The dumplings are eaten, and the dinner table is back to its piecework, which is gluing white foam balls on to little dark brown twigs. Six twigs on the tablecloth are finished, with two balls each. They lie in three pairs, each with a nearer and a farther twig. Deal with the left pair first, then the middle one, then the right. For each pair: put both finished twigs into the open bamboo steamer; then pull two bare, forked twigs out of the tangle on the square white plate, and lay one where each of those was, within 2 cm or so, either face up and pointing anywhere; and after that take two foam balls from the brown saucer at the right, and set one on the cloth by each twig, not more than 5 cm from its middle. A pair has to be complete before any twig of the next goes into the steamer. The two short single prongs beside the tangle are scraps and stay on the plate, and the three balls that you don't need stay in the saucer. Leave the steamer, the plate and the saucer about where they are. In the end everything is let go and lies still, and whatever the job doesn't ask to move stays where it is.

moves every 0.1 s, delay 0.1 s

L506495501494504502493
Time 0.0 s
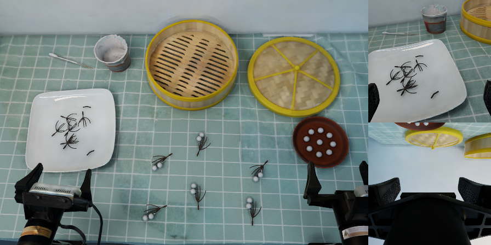C569 R573674295501527596400502500100 L428678294506537593599510490100

L512491502487507503493
L521484507481512506484
L526481512478515507487
L532485517476517509483
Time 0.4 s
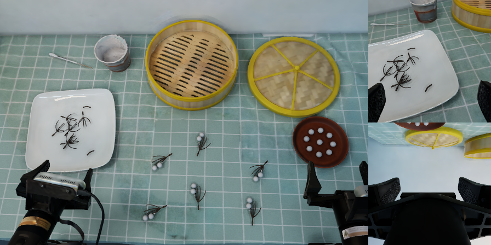C569 R573674295501527596400502500100 L432676295511552585597513480085

L536489520475517509488
L540497523475517509483
L542502525476517510488
L545511526476517511483
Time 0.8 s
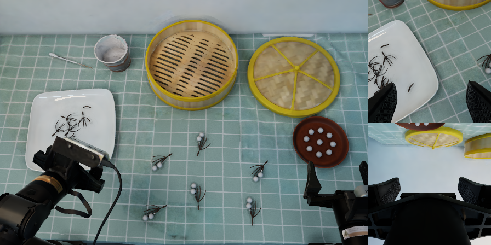C569 R573674295501527596400502500100 L443673302518576563589515457063

L549517525476517511488
L553527522477518511484
L555534519477518511488
L554541513478517512493
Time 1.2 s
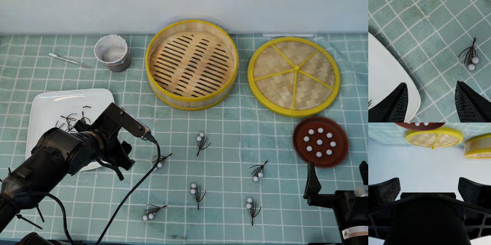C569 R573674295501527596400502500100 L458680311515592536576512437042

L553545508479517512500
L547546502481515511500
L541544498483513510500
L531536496487510507500
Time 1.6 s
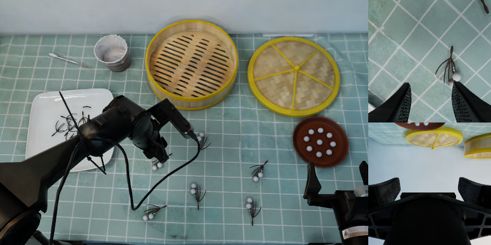C569 R573674295501527596400502500100 L475696315505599511561506421038

L524528494490508505500
L515516495494505503500
L509506496496502501500
L506501497
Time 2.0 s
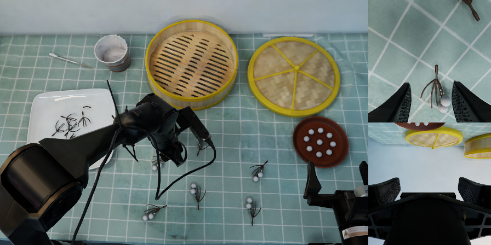C569 R573674295501527596400502500100 L481705314499600502554502416038

L504499498
L504499498
L504500497
L503500498
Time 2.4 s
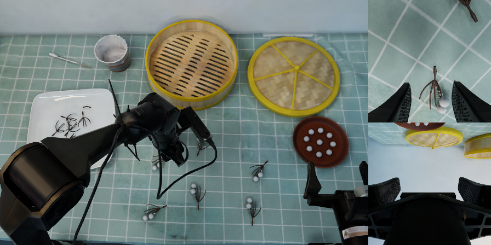C569 R573674295501527596400502500100 L482705314499600501554501416038

L502500498
hold
hold
hold
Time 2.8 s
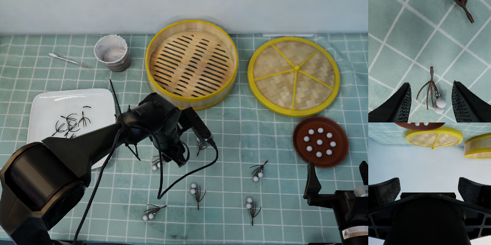C569 R573674295501527596400502500100 L482705313499600500554500416038

hold
L501507500500499500495
L501515500500499500495
L501521500501498500495
L500524500501498500495
L499520499500498500495
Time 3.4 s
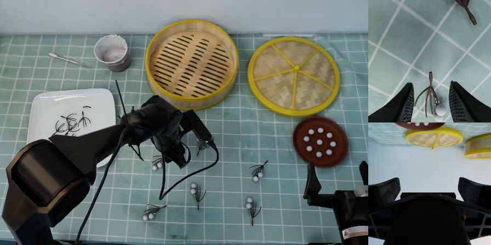C569 R573674295501527596400502500100 L483709313499600499554500416032

L499516499500498500495
L499511500500498500495
L499509500501498500495
L499507499501499500495
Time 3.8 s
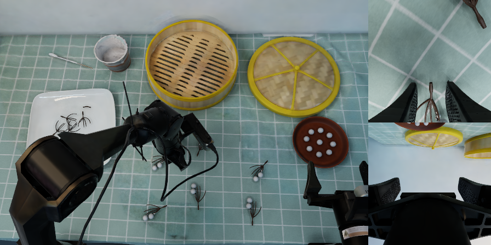C569 R573674295501527596400502500100 L483714313499600499555500416025

L499505499500499500495
L498504499500499500495
L498503499500499500495
L498503499500499500495
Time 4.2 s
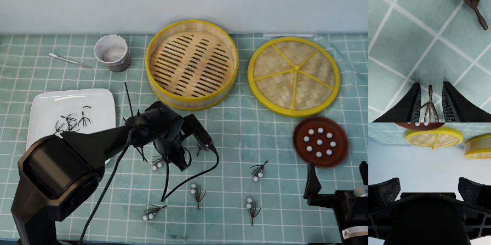C569 R573674295501527596400502500100 L483714313499600499555500416019

L498503499500499500495
L498502499500499500495
L498502499500499500495
L498502498500499500495
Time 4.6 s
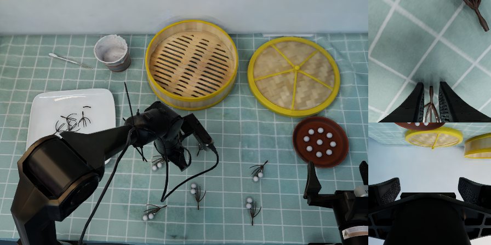C569 R573674295501527596400502500100 L483714313499600500555500416012

L498502498500499500495
L499502498499500501495
L499502498
L499502498
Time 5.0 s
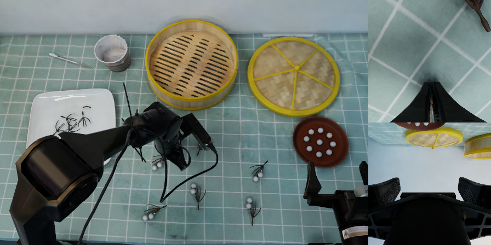C569 R573674295501527596400502500100 L483714314500600501555501417002

L499502499
L500501499
L500492499
L500482499
L501474505
L505466515
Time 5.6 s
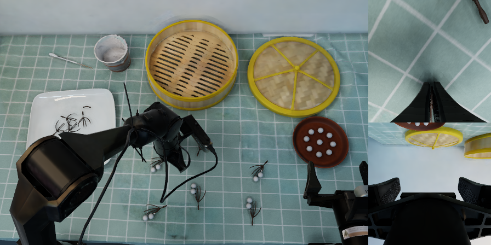C569 R573674295501527596400502500100 L482714312497600497555499417002

L506469518504500497500
L505477514504500497500
L502485511504500498500
L502487510504500498500
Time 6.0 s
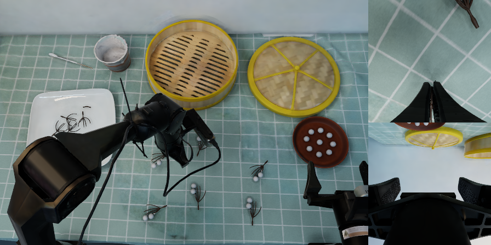C569 R573674295501527596400502500100 L483709313497600497556499417002

L502487510504500497500
L502487510504500497500
L502489508503501498500
L502493505
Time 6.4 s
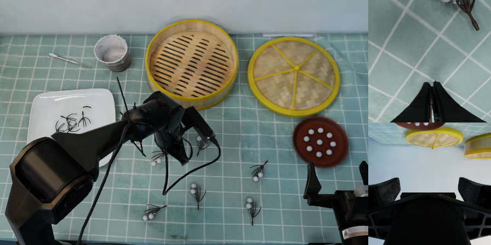C569 R573674295501527596400502500100 L483707315499600498556499417002

L500497502
L499499501
hold
hold
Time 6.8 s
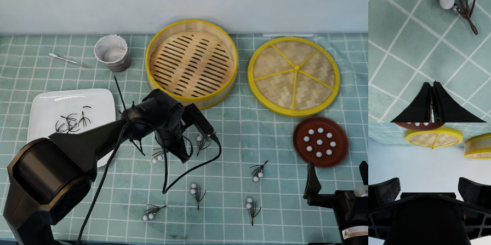C569 R573674295501527596400502500100 L484706316500600499556500417002

hold
hold
L501491502501500500500
L502483504502501499500
L507471517504506498500
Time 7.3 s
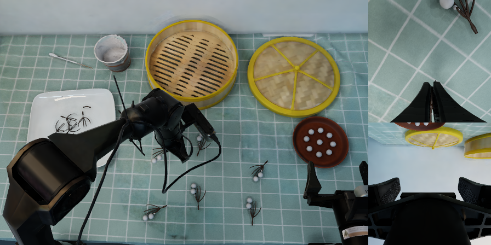C569 R573674295501527596400502500100 L484705316499600500555500417002

L511463528506511496500
L517460543508515496500
L521461553509518496500
L524474562509519497500
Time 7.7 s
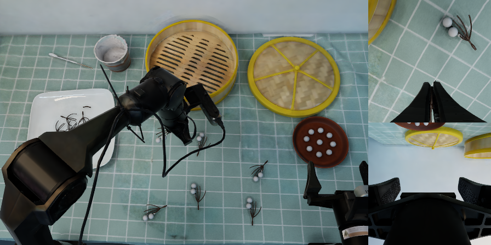C569 R573674295501527596400502500100 L489692327505600508545504411002

L525488566509520498500
L524512564508520500500
L523529560507520501500
L515545540503517504500
